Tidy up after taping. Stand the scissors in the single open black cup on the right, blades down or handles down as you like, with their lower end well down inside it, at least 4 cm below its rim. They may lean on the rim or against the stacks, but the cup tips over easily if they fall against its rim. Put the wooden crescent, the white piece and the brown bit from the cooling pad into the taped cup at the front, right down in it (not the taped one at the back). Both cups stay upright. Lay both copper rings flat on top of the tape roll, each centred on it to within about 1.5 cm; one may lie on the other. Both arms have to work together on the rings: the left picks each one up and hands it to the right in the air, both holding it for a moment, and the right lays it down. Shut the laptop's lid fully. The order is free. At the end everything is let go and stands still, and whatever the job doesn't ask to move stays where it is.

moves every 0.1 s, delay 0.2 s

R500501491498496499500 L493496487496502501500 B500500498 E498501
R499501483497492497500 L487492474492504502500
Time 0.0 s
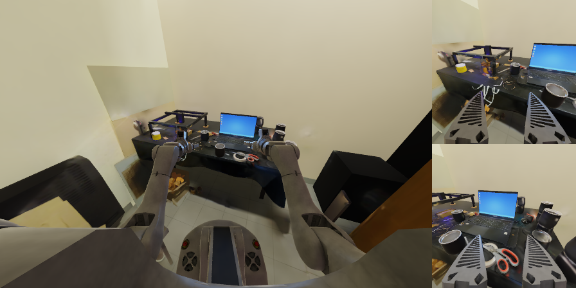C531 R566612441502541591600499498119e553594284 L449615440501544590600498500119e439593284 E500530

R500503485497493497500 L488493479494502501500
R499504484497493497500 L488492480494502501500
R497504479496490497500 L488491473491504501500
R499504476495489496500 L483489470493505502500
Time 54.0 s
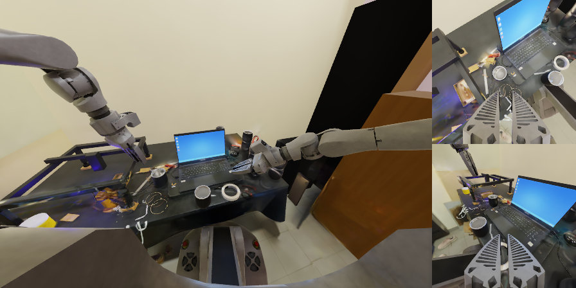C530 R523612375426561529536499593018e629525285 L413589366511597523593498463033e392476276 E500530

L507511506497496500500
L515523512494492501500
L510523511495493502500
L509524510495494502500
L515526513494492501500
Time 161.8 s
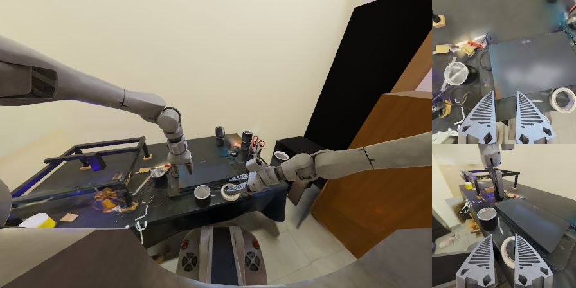C530 R517627363426561528535500594060e629529286 L457621378501598518600498508060e414488312 E500530

L503492497
L502492497
L501492497e504490497
L501495497e505492498
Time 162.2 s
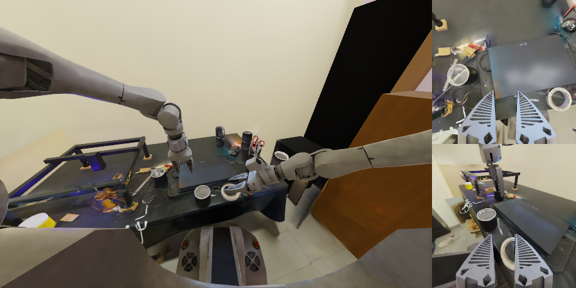C530 R517627364426561528535499594060e629528286 L458617378501598519600498507060e415485311 E500530

L504495500
L503498498
L503498498
L503498498
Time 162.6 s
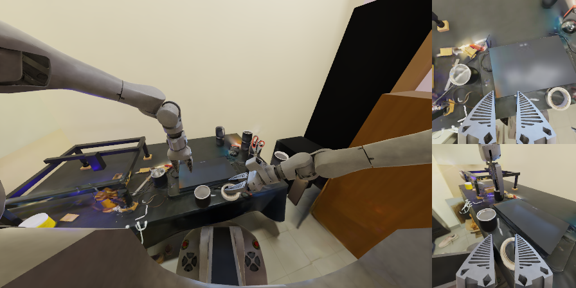C530 R517627364426561528535499594060e629528287 L457616378501598519600498507060e416483311 E500530

L502498499
L502499499
L502499498
L502499498
L502499498
L502499499
L502499499
L502499499
L502499499
L502499499
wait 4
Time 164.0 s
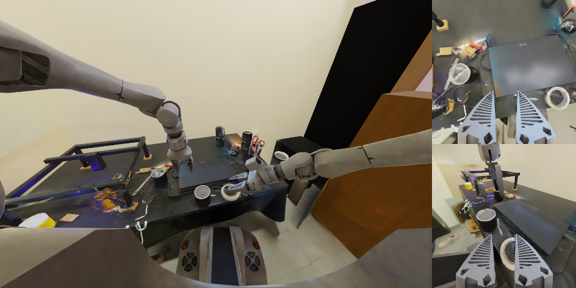C530 R517626364426561528535499594060e629528287 L458616378501598518600498508060e416483311 E500530

hold
hold
hold
hold
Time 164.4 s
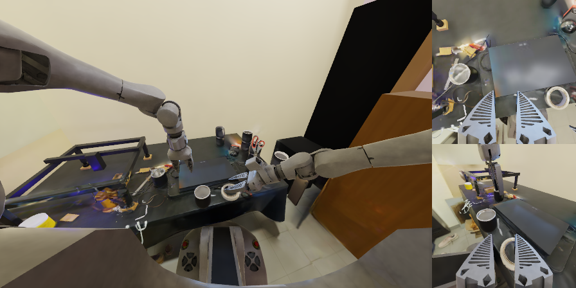C530 R517626364426561528535499594060e629528287 L458616378501598518600497507060e416483311 E500530

hold
hold
hold
hold
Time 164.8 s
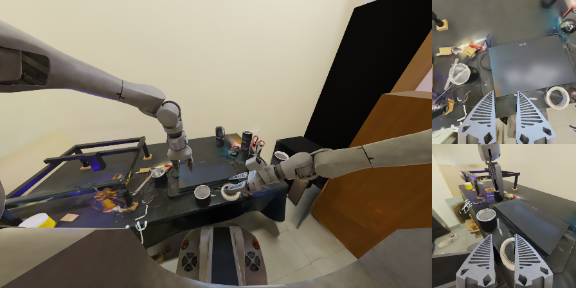C530 R517626364426561528535499594060e629528287 L458615378501598518600497507060e416483311 E500530

hold
hold
hold
hold
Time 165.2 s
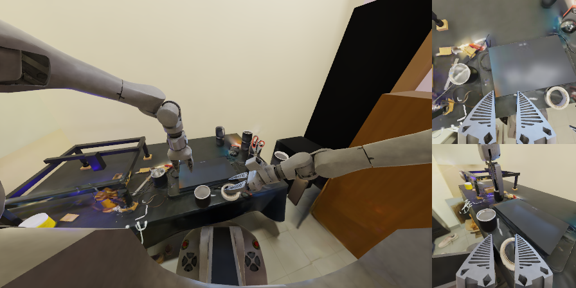C530 R517626364426561528535499594060e629528287 L458615378501598518600497507060e416483311 E500530

done
